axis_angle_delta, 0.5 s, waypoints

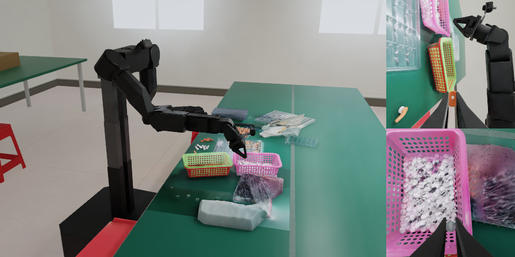R 674 -153 99, 51 10 -86, 20 -98 1, 12. L 419 42 133, 56 -80 -22, 1 -26 97, 10. Camera 989 -1731 815, -32 88 -34, 94 34 0

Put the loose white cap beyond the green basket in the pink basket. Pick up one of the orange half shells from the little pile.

right position: 1.1 2.5 -2.6; rotation: 0.19 0.26 0.95 1.5; gripper: 0.8
left position: -0.3 -0.4 0.3; rotation: -0.06 0.12 -0.99 0.7; gripper: 0.5
